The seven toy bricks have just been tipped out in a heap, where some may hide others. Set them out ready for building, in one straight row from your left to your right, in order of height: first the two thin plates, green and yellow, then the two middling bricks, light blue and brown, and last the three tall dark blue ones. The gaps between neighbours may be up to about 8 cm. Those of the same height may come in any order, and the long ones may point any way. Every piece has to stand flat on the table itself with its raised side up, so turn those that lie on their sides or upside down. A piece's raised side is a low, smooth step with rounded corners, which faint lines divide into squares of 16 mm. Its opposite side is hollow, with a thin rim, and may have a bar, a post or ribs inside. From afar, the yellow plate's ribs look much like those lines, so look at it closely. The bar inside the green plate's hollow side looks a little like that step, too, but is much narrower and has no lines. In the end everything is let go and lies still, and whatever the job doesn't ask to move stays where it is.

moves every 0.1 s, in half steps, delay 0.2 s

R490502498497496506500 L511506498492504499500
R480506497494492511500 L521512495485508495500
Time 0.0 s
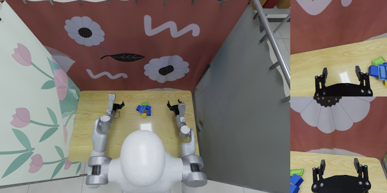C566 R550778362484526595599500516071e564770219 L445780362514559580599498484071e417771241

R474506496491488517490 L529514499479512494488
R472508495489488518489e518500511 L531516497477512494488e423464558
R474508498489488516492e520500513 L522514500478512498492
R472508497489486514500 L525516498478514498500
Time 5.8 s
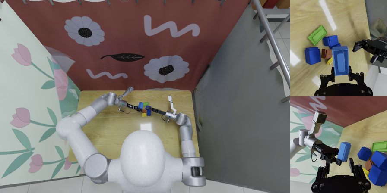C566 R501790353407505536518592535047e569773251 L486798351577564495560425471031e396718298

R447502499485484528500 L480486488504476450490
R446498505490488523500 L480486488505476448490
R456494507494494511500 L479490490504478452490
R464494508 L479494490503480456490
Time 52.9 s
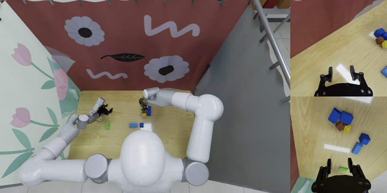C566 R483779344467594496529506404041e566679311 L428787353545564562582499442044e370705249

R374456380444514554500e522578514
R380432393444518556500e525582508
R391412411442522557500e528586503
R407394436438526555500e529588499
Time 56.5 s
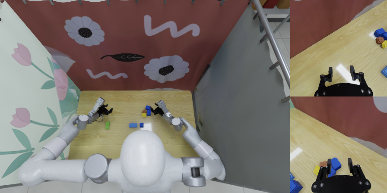C566 R512791357443546568576498565041e603755251 L428787353545564563582499442044e370705249

R498496500
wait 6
R503494509502502500500 L517506497498494502500
R507490519502506500500 L531510495496490501500
R513478541504514503500 L572520484491484503500
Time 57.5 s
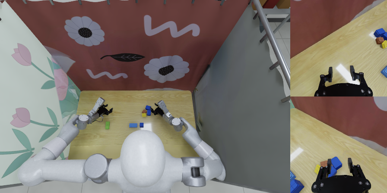C566 R512790357443546568576499565041e602756251 L427787354542564564583500445044e370705251

R519470556504520503500 L595530477487478504500
R520466562504522503500 L621534468484478501500
R518464564505524505500 L623536468484476501500
R512472549503518505500 L627534469484476501496
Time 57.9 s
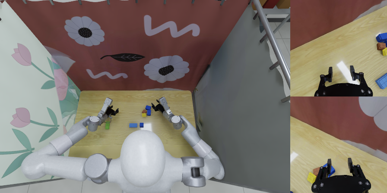C566 R516785366452544576584498554041e599758253 L443791351529570565592499460044e373709262

R505482531502510502500 L627532470485476504495
R503490517 L627532470485476504500e588588614
R501496508 L629534469484476501500e607596601
L625538468484472501500
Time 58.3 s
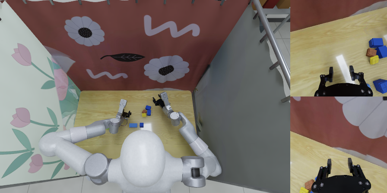C566 R518781373458542580588499547041e595761256 L462797348515576563597499478041e383718282

L625534470486474502500
L605534477488480502500
L582534485489484502500e626454584
L541526509499492504500
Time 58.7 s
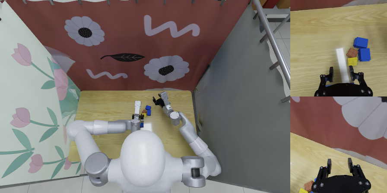C566 R518781373458542581588499547041e595761257 L488806340501584553600499500040e408731301

L520530512
L503530505e522488512
L502522500e522478514
L499506504
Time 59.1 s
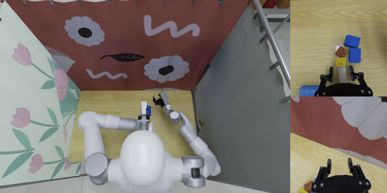C566 R518781374458542581589499547041e595761257 L494810342498585553600500504040e421727309

hold
hold
hold
hold
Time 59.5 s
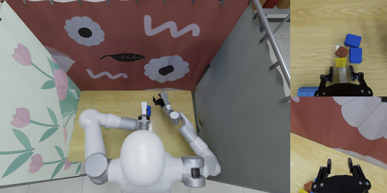C566 R518781374458542581589499547041e595761257 L494812343498585553600500504040e423725311

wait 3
L499512504
L499524508
L499530508
L499528506e517494507
L499522506e517488509
L498512510
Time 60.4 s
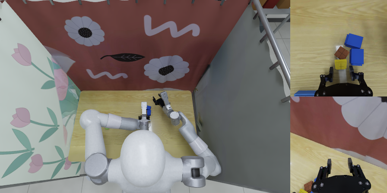C566 R518781374458542581589499547041e595761257 L494817343498585553600500504040e424726311

L499514508
L499516504
L498514502
L500510502
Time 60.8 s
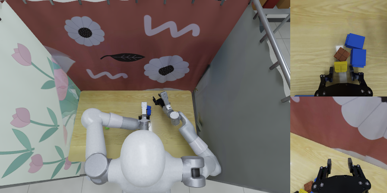C566 R518781374458542581589499547041e595761257 L494819345498585553600500504040e426725312

L500506502500500500478e508494503
L500504498500500500478e508494503
L500500502500500502485
L500500502500500500488
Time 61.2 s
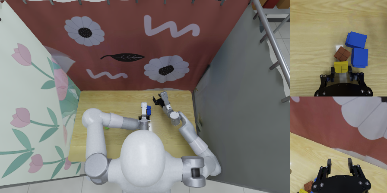C566 R518781374458542581589499547041e595761257 L494821345498585553600500504030e427726312

L500498502500500500488
L500500500500500500488
L500492498
L500484498
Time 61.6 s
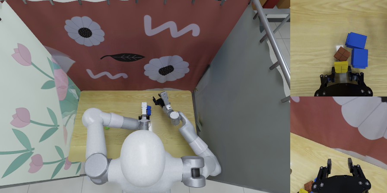C566 R518781374458542581589499547041e595761257 L494821345497585553600500504030e427725312

L500458498
L500438500
L502438502
L500450502
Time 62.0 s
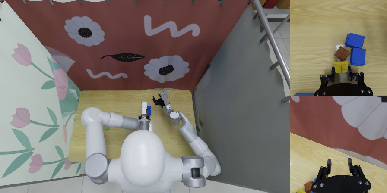C566 R518781374458542581589499547041e595761257 L494814345497585553600501504030e426722313

L500474502
L500490502
hold
hold
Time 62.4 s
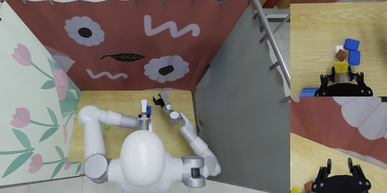C566 R518781374458542581589499547041e594762256 L494808345498585553600500504030e424718313

Re480518487
Re458532473
R498502498e445540466
Re439538467
Re431538466
